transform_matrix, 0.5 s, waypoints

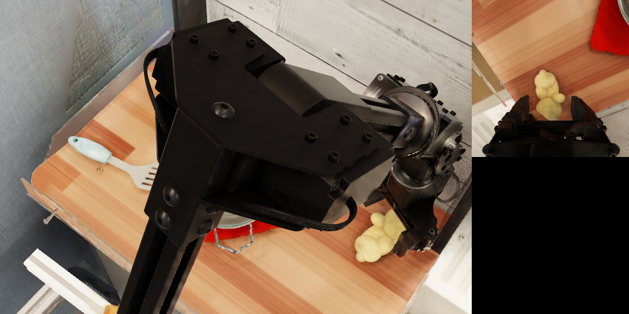R 309 -65 36, 0 -1 -100, 47 88 -1, 52. Camera -7 -111 618, 42 31 -86, 59 -80 0
matrix: -0.880 0.474 -0.002 0.309 0.474 0.880 -0.007 -0.065 -0.002 -0.007 -1.000 0.036; gripper: 0.052

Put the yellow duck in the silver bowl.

matrix: -0.882 0.471 0.003 0.310 0.471 0.882 -0.006 -0.063 -0.005 -0.004 -1.000 0.016
